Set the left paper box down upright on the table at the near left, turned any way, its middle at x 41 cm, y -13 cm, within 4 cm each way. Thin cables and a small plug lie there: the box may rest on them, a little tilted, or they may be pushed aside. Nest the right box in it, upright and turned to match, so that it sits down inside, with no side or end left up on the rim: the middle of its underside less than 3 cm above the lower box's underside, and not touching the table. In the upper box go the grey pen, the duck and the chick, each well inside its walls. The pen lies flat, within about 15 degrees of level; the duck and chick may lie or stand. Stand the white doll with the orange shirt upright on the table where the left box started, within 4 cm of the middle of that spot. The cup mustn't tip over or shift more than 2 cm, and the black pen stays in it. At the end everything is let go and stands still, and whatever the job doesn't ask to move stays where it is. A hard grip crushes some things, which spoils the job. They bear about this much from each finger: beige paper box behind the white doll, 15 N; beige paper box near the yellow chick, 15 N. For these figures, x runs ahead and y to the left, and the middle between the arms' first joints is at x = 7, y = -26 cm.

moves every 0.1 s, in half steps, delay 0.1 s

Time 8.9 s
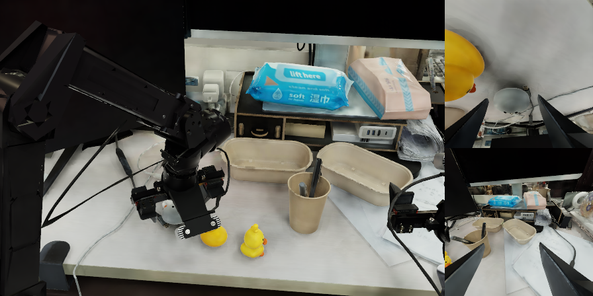C534 R579615397486513598599506514087 L481649418488595528408500460078

L502502502500500500460
L504500502500500498460
L504500502500500498460
L502500502500500498460
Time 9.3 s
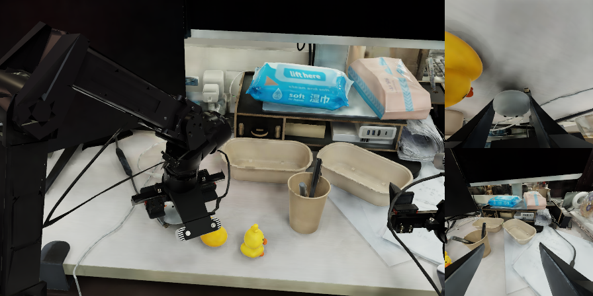C534 R579615397486513598599506514087 L481650418487595527408499460054

L502484502500500498460
L502470500
L502446498
L500430498
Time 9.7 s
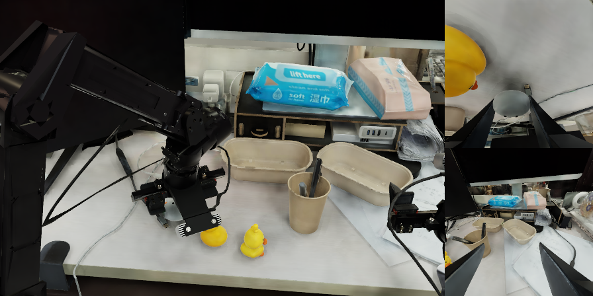C534 R579615397486513598599506514087 L481647419487595527408499460054

L498422498
L498426494
L498454492
L498480494
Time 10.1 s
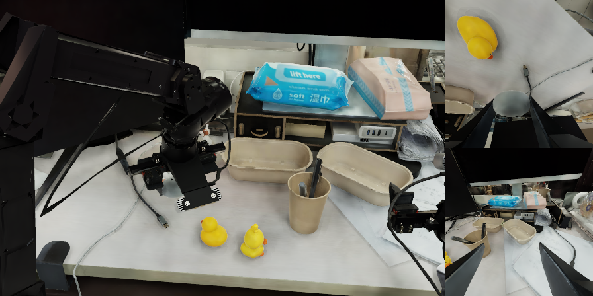C534 R579615397486513598599506514087 L481634419488595528408500460054

L498496496
L500496498
L500496498
L502496500
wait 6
R479494515494502494460 L488496503499490490490
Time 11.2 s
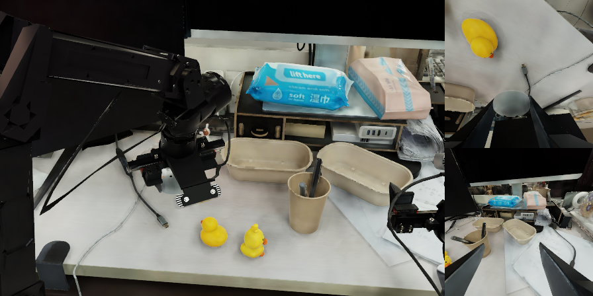C534 R579615397486513598599506514087 L481633419488595527408500460054

R456490530485502489460 L474492505497480480490
R450472539487506485460 L466492508495474474490
R452462543491510484470 L468494508495472474490
R452468543489510487482 L472494505495474472490
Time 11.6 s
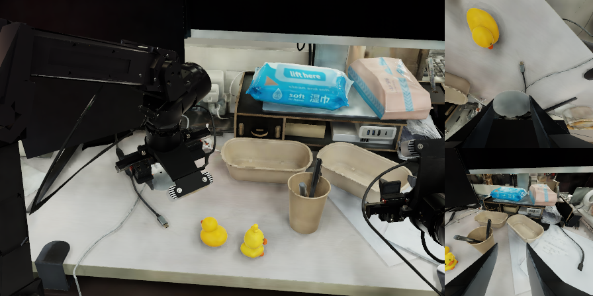C534 R571615401485525596599501515043 L477631419494597525413508451054

R450474541489510489493 L472494505495474472490
R448478539487508491500 L470494508494472470490
R446482537487508491500 L472494507492472470490
R446490537487506491500 L472492507494474470490
